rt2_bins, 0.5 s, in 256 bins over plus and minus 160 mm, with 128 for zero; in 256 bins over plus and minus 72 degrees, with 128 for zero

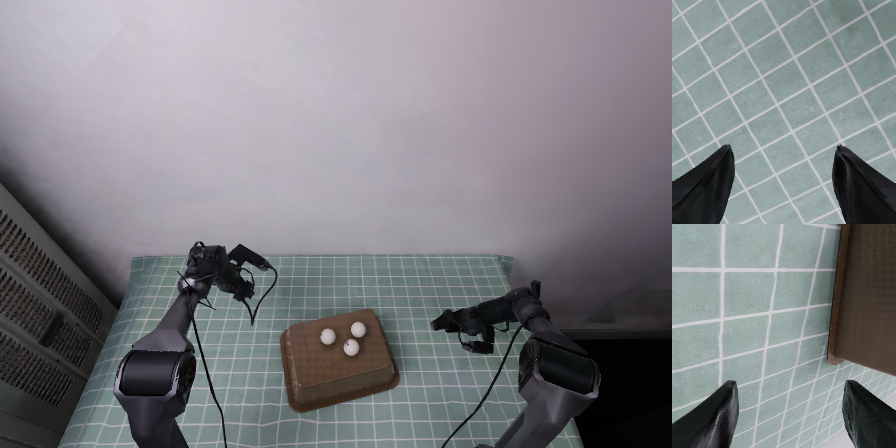R 331 -290 100, 15 62 -77, -16 79 60, 56. L 417 272 164, 27 -3 -96, -52 -85 -12, 55. Camera -79 31 950, 68 -3 -73, -2 -100 2

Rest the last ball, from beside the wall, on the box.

0 128 128 128 128 128 128 112 178 217 97 133 126 137 112
